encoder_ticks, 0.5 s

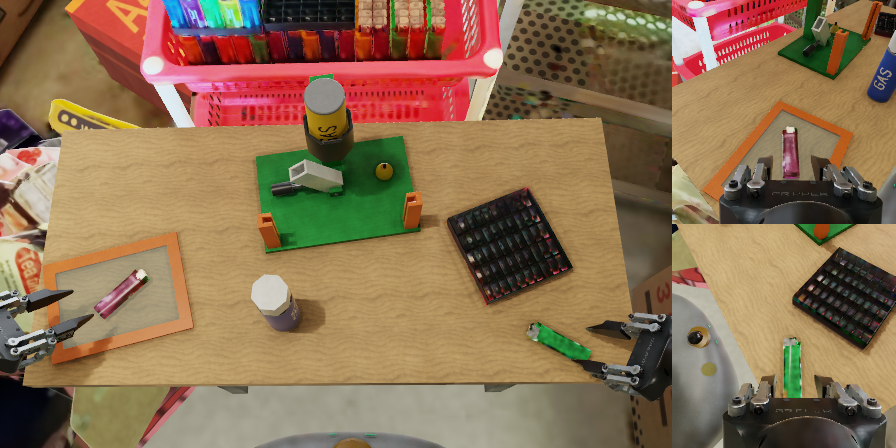R joints -150 24 100 129 36 -26 -45, 261 -301 562, 26 44 -86, 86 -51 0, 43. L joints 10 24 56 -120 -63 -2 30, 315 331 586, 49 -55 -68, -73 -69 3, 43. Camera 136 -29 1364, 34 4 -94, -1 -100 -4
340,2321,3190,3516,2452,1752,1535,43,2156,2323,2682,686,1327,2024,2390,43

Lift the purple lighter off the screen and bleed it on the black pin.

339,2325,3194,3520,2451,1753,1529,44,2166,2329,2704,683,1357,2004,2364,44
